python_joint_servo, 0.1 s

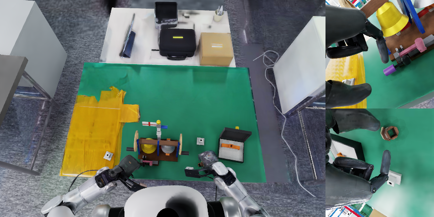R joints -2 -29 30 -105 52 33 19, 310 -221 46, 1 0 -100, 97 23 1, 34, tips 73 131 68, 40 135 144, 26 99 68, 2 107 71, -20 113 68. L joints -20 37 -55 -114 -46 -38 14, 269 159 90, 0 0 -100, -57 82 0, 40, tips 54 -122 96, 5 -137 150, -8 -97 68, -29 -99 69, -49 -98 67. Camera 79 14 1326, 41 -2 -91, -3 -100 1
right.servo_j([-0.032, -0.499, 0.524, -1.838, 0.909, 0.576, 0.339])
right.gripper.move(0.034)
right.move_thumb(0.073, 0.131, 0.068)
right.move_index(0.040, 0.135, 0.144)
right.move_middle(0.026, 0.099, 0.068)
right.move_ring(0.002, 0.107, 0.071)
right.move_little(-0.020, 0.113, 0.068)
left.servo_j([-0.342, 0.651, -0.959, -1.994, -0.808, -0.660, 0.240])
left.gripper.move(0.040)
left.move_thumb(0.054, -0.122, 0.096)
left.move_index(0.005, -0.137, 0.150)
left.move_middle(-0.008, -0.097, 0.068)
left.move_ring(-0.029, -0.099, 0.069)
left.move_little(-0.049, -0.098, 0.067)

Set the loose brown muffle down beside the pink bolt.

right.servo_j([-0.032, -0.482, 0.543, -1.766, 0.932, 0.516, 0.315])
right.gripper.move(0.033)
right.move_index(0.040, 0.134, 0.143)
left.gripper.move(0.039)
left.move_thumb(0.054, -0.121, 0.096)
